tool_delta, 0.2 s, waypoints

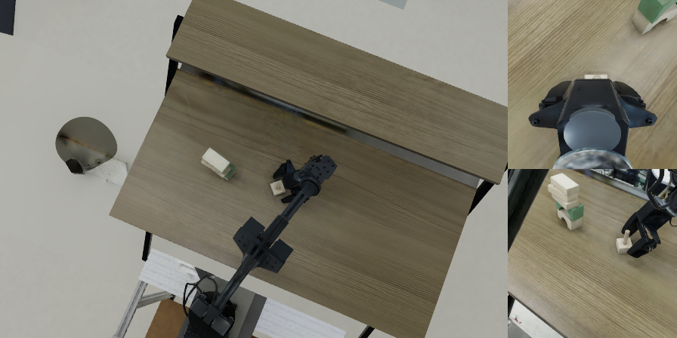R 69 1304 194, -53 83 -18, -33 0 94, 51. Camera 1330, 0 98 18, 100 0 0

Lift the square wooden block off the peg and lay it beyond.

R496501508501501499500
